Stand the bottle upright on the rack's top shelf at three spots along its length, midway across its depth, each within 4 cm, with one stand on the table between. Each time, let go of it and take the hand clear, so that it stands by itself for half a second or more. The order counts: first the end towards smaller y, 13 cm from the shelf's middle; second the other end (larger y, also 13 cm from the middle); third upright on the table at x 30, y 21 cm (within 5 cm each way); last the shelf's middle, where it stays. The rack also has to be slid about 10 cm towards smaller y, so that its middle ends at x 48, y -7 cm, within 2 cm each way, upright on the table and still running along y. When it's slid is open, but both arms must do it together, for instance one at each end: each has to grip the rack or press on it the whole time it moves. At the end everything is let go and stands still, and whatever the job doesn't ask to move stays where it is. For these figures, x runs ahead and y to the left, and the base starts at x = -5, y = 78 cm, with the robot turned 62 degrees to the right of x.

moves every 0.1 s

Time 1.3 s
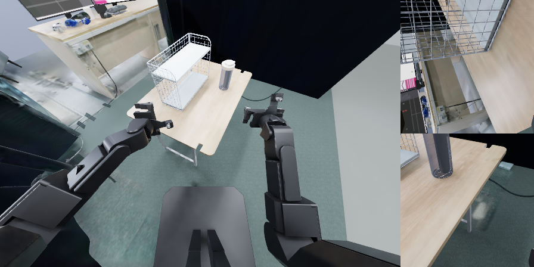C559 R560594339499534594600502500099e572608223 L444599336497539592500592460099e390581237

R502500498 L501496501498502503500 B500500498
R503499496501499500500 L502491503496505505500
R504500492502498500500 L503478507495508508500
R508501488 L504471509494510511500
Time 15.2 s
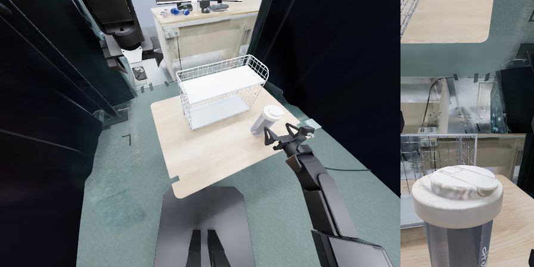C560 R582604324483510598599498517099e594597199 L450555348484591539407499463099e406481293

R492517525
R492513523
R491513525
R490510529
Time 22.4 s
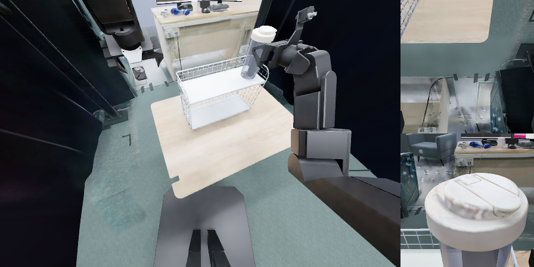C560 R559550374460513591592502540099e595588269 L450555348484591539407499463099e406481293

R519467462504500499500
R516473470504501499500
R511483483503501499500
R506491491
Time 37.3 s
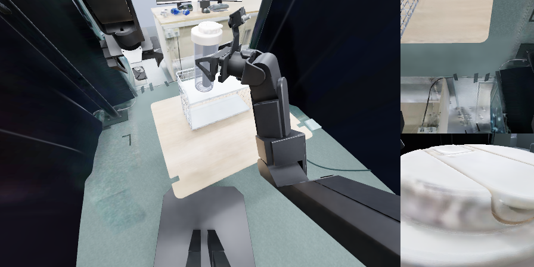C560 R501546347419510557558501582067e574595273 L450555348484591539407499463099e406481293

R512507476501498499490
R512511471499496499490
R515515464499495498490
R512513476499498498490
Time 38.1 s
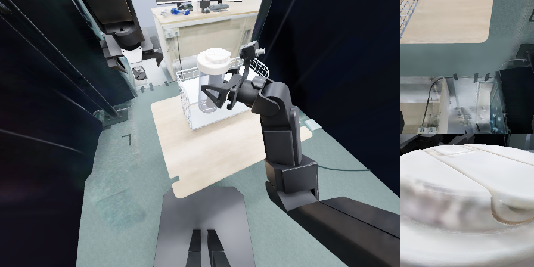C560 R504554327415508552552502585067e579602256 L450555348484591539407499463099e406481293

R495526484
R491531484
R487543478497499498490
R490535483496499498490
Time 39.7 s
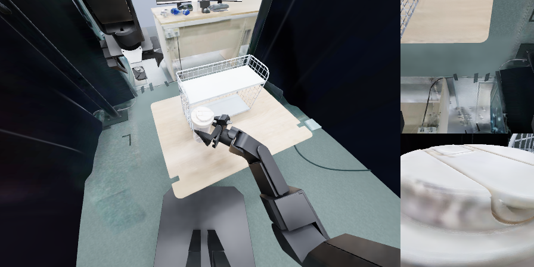C560 R497596318415506553553498585067e579607230 L450555348484591539407499463099e406481293

R500547494495499497490
R501538494496499497490
R501533493496499497490
R501529492497498497490
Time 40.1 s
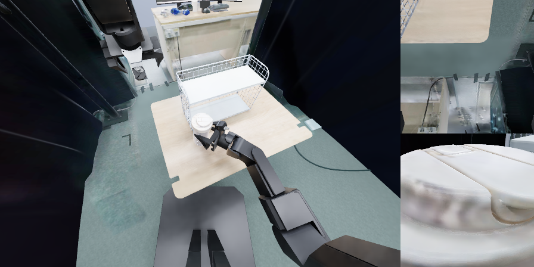C560 R497604318415506553553499585067e579607229 L450555348484591539407499463099e406481293

R501529492497498497490
R502525493496499497534
R502520493496499497534
R502516493497499497525
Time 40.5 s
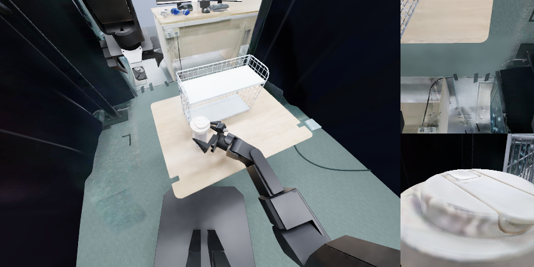C560 R497607318415507553553499585097e579607229 L450555348484591539407499463099e406481293

R502516493497499497506
R502516493497499497500
R502516493497499497500
R502514494497499498500
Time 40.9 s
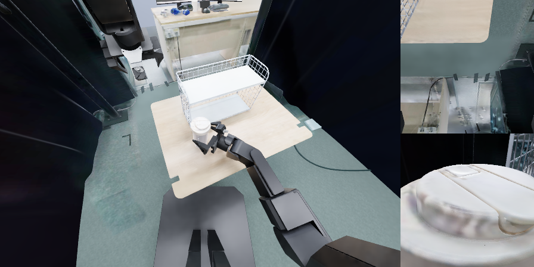C560 R497609317415508552552500585099e580607228 L450555348484591539407499463099e406481293

R510504491
R518492488
R529477482
R535465481
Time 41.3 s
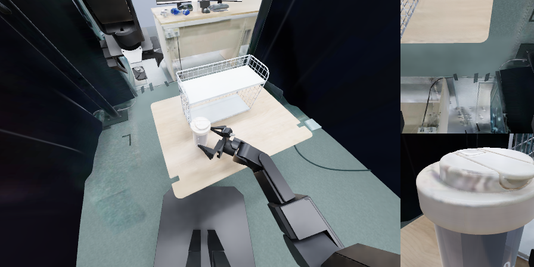C560 R502609312414512550551503586099e585605224 L450555348484591539407499463099e406481293

R538462481504501500500
R537463480504501500500
R530469484503500500500
R523475487503500499500
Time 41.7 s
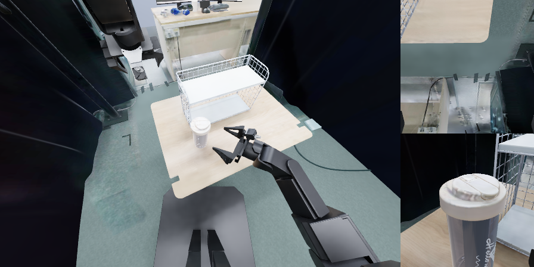C560 R517597304415512551551502586099e597599215 L450555348484591539407499463099e406481293

R512483494
R504490497
R500494500
R500494500
R500494500
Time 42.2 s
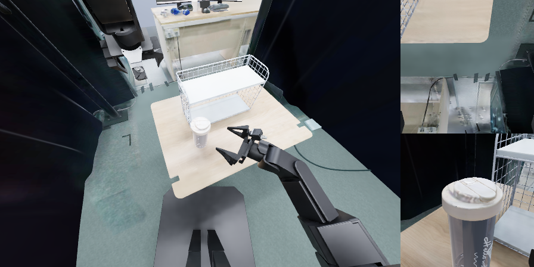C560 R519595302415512551551501586099e599598214 L450555348484591539407499463099e406481293

R500494500
R501495501
R500497500
hold
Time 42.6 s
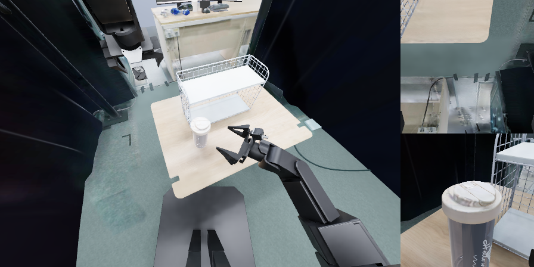C560 R519593302415511551551500586099e599598214 L450555348484591539407499463099e406481293

hold
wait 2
R495511506
R489521511
R484532517
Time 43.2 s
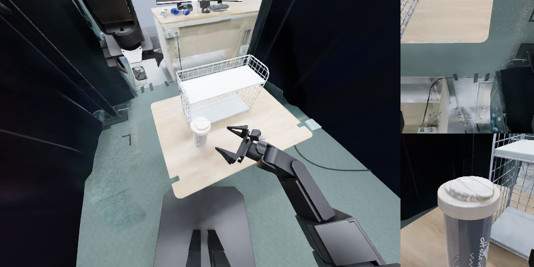C560 R518597304415511552552498585099e597599214 L450555348484591539407499463099e406481293

R479533520
R483527517
R481522516
R477518517
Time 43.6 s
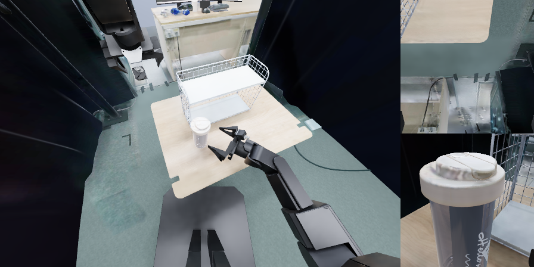C560 R512606310415511552552499585099e591603220 L450555348484591539407499463099e406481293

R471512519
R469508519
R470507518
R470507518
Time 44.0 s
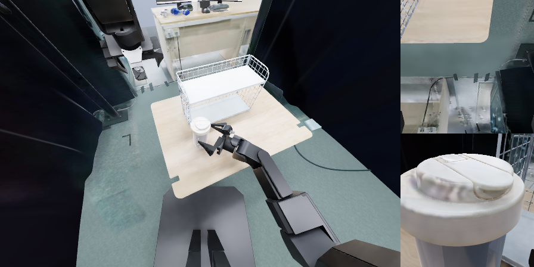C560 R502608316415510552552499585099e583606227 L450555348484591539407499463099e406481293

R472507516
R474507515
R483505509500499500460
R491504505500499500460
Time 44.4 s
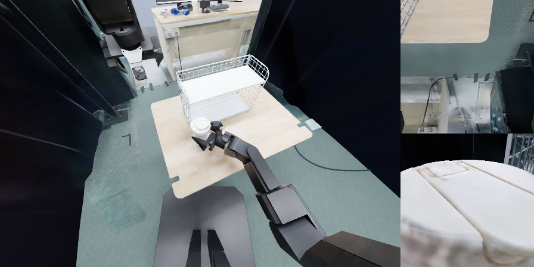C560 R495609320415510552552500585076e577608232 L450555348484591539407499463099e406481293

R496504502500499500468
R497504502499499499486
R497505502499500499486
R497504503500500499486
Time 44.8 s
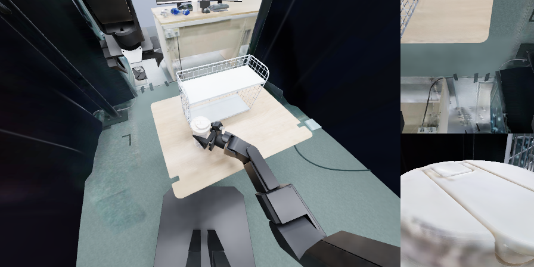C560 R495609321415509552552500585067e577608232 L450555348484591539407499463099e406481293

R500490500
R504477499
R513458499
R519442501503502502490
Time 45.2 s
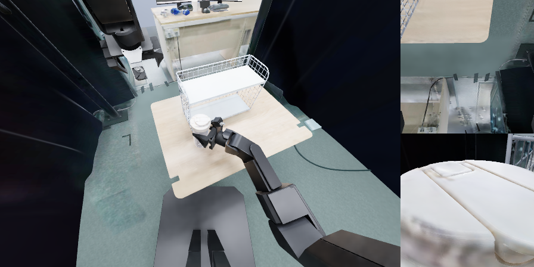C560 R496603320415514550551504586067e577607233 L450555348484591539407499463099e406481293

R527435507506504501490
R532433511506505501490
R535433514506505501490
R534433513507505501490
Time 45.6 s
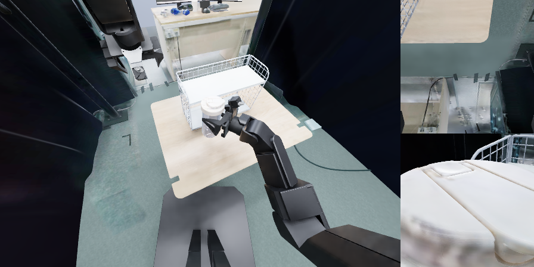C560 R505585324417514555556505583067e581606236 L450555348484591539407499463099e406481293

R534436512507506500490
R533436511506505500490
R533435509506505500490
R534435510507505499490
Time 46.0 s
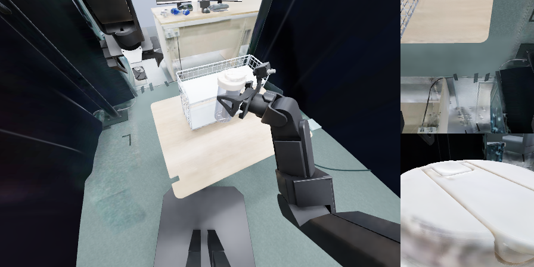C560 R519562330422514561562505578067e587602246 L450555348484591539407499463099e406481293

R528444506506504500490
R523454505506504500490
R512472499504502500490
R506485497504501500490
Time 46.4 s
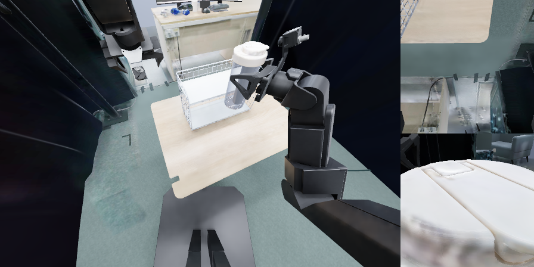C560 R526550333425512565566503575067e590598254 L450555348484591539407499463099e406481293

R503491495503500500490
R503493496
R503493496503500500490
R503492496503500500490
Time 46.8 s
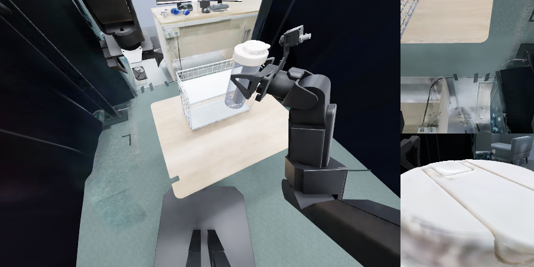C560 R526549333425511565566502575067e590598254 L450555348484591539407499463099e406481293

R502494496
R501496497
R500498499
hold
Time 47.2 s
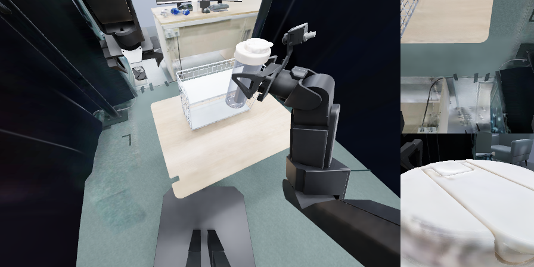C560 R526548332425511565566501575067e591598254 L450555348484591539407499463099e406481293

hold
R499500513500501500490
R498500525500503500490
R496502538499505500490
R493505540498505500490
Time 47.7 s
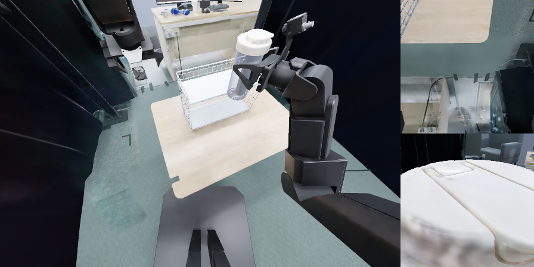C560 R528546341429510570570498571067e590596260 L450555348484591539407499463099e406481293

R489506540498504501490
R491505525498502501490
R491507526497502501490
R490506532498503501490
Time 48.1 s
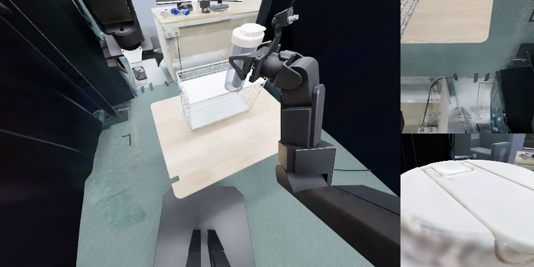C560 R527546353433509574574498567067e586595266 L450555348484591539407499463099e406481293

R488505541498504501490
R490505528498502501490
R489508527497503501490
R489510533497505500490
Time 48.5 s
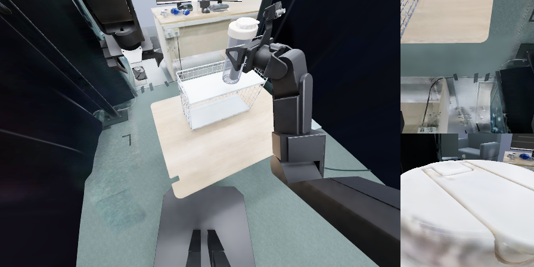C560 R526546365439509579579498562067e583592273 L450555348484591539407499463099e406481293

R486508537497504501490
R489506522
R491515515
R491520514
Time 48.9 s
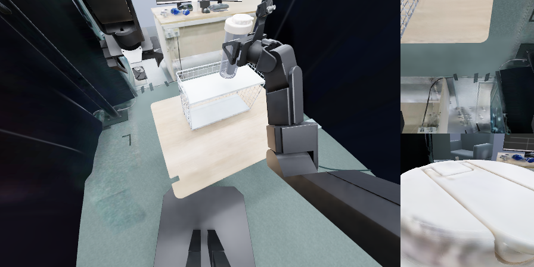C560 R525547373441508581581500559067e580590278 L450555348484591539407499463099e406481293

R491523516
R491516511
R491512505
R490512502
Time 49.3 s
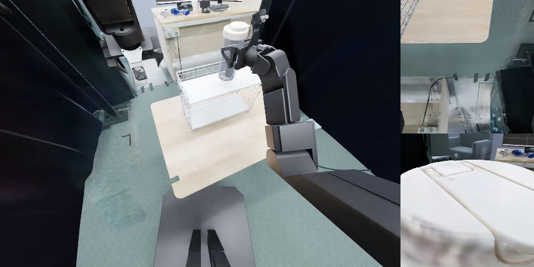C560 R525552377442509581581500559067e580590278 L450555348484591539407499463099e406481293

R491515501
R491518500
R492517500
R492519499
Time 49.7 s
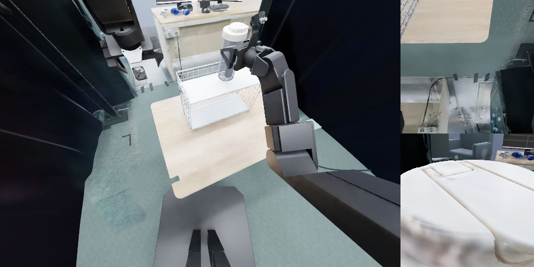C560 R525552377442508581581499559067e580590278 L450555348484591539407499463099e406481293

R492520500
R492521499
R493519499
R493515499
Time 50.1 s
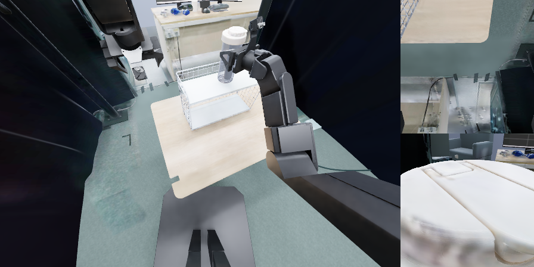C560 R525555377442509581581500559067e580591277 L450555348484591539407499463099e406481293

R493513500
R493512500
R493512499
R492511499
R494509499
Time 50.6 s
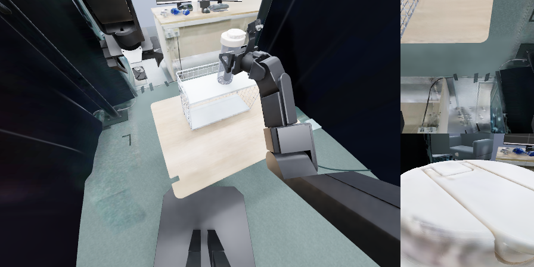C560 R524557377441510580581500559067e579591277 L450555348484591539407499463099e406481293

R495506499
R497503500
R498502500
hold
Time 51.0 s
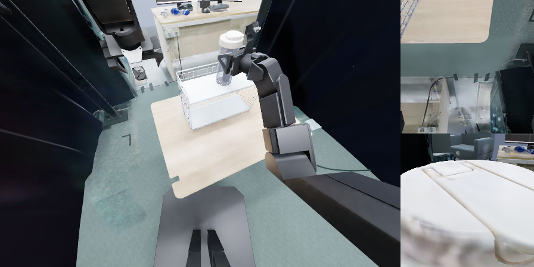C560 R523558377441510580581500559067e579591277 L450555348484591539407499463099e406481293

hold
hold
hold
R500501500500501500534
R500501500500501500534
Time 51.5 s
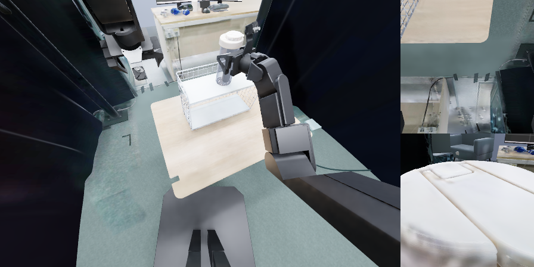C560 R523558377441510580581500559074e579591277 L450555348484591539407499463099e406481293

R500501499500500500525
R501501499500500500506
hold
hold
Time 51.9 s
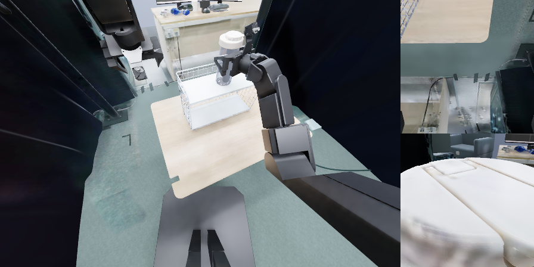C560 R523558377441510580581500559099e578591277 L450555348484591539407499463099e406481293

hold
R509494490
R517488479
R522481472
R530478473503502500500 Le507487497
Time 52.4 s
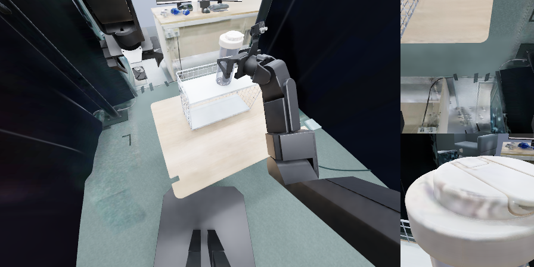C560 R526556369440512579580502560099e581593272 L451556348485591539407500463099e406480293

R528476472503502500500 Le508485497
R520482480503501499500 L496496501
R525487485501502498500 L502498503
R534492487497503497500 L502500501
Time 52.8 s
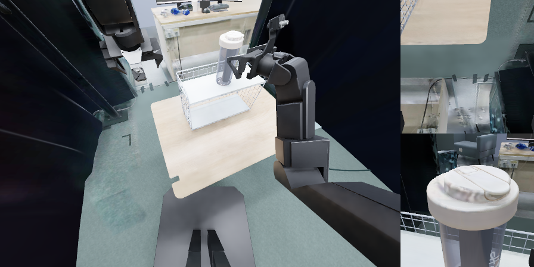C560 R534552361440514579580502560099e586594268 L450556348483591539407499463099e408478292

R538492488498504497500 L502500501
R537499498496505496500 L508503499
R535507507493506495500 L516504497
R538511513492507494500 L521505498e518496509
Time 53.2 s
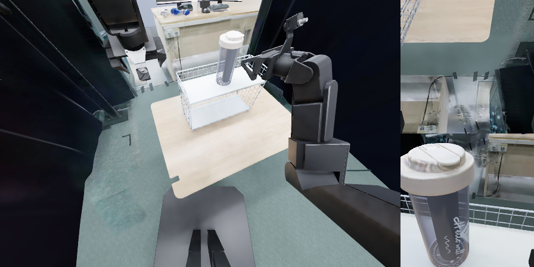C560 R546554360446525581583501555099e594592265 L454556348484590540407500463099e410477294

R529506511494505497500 L515505498e514494505
R530503513495505497500 L515505498500499501500
R533505515493505495500 L522506496
R541509518491507494500 L533507497
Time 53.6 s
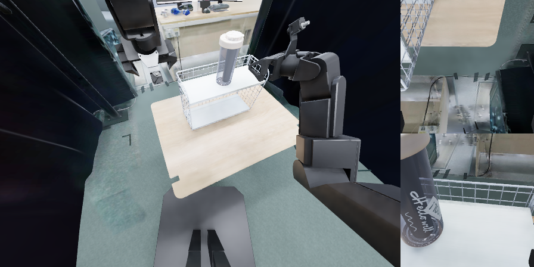C560 R556560364453537580586502550099e599589265 L461557346483590540408499462099e417476297

R531503514495506496500 L527507497e525495509
R529505514495505497500 L524508498e525495508
R533509515492506495500 L522510497499498501500
R542511519490508494500 L530509498
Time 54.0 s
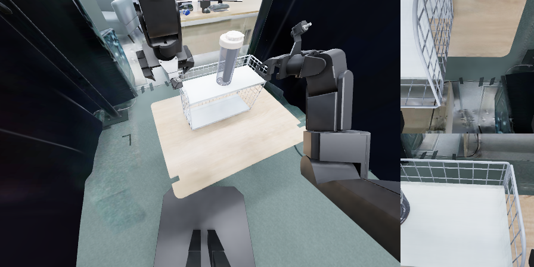C560 R566565368460548578590502544099e603585267 L474560345485591539407501462099e427476301

R528502514495505496500 L519507499
R521508518495504496500 L513515502
R518515522494504495500 L512523505500497500500
R517511519495504496500 L511524501498498500500
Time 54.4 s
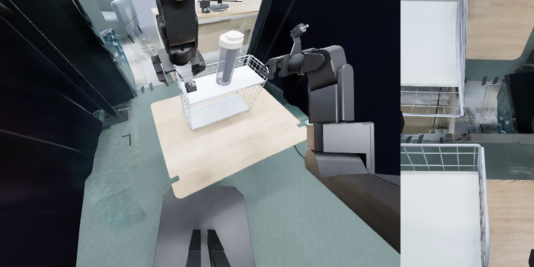C560 R573570374467556576592501540099e605581271 L482565346485590540407501462099e435478305

R511508517498503498500 L505523502e505521512
R506508518 L497519507e497522510
R504510519 L498521507
R503506515 L497514505
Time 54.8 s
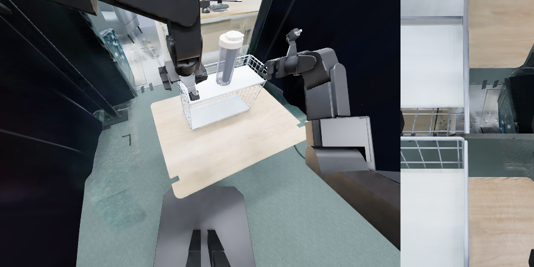C560 R575574380469557576593500538099e604579273 L482572347484591539407499462099e437484308

R499503512500500500460 L497509506500498500460
R496501512500500501460 L496509505500499500460
R496501511500500501468 L496510505500499500468
R497500510501500500488 L496511502499499500489
